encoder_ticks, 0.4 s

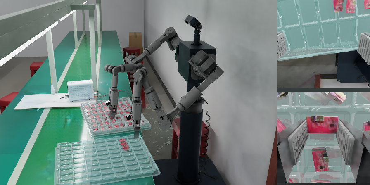R joints -28 105 69 -49 24 93 32, 507 0 20, 10 3 -99, 21 -98 0, 34. L joints 42 92 -99 -109 -23 149 -29, 387 428 113, 4 -2 -100, 0 -100 2, 81. Camera 510 1775 841, -10 -93 -34, -99 10 0
1733,3242,2838,1492,2317,3106,2410,34,2525,3093,921,809,1790,3741,1714,81

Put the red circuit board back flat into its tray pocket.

1740,3234,2814,1501,2342,3096,2420,49,2525,3093,921,809,1790,3741,1714,81
